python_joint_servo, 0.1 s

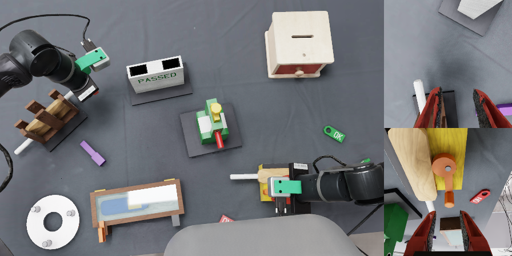R joints 14 123 -24 -37 -66 18, 215 -142 111, 6 50 -87, -99 14 1, 34. L joints -35 140 -92 3 75 11, 519 280 136, 7 -15 -99, -86 -51 2, 30. Camera 211 64 921, 22 -3 -98, -12 -99 0
right.servo_j([0.238, 2.147, -0.417, -0.640, -1.159, 0.316])
right.gripper.move(0.034)
left.servo_j([-0.604, 2.447, -1.601, 0.052, 1.313, 0.194])
left.gripper.move(0.030)

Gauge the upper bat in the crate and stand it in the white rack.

left.servo_j([-0.557, 2.509, -1.798, 0.096, 1.400, 0.222])
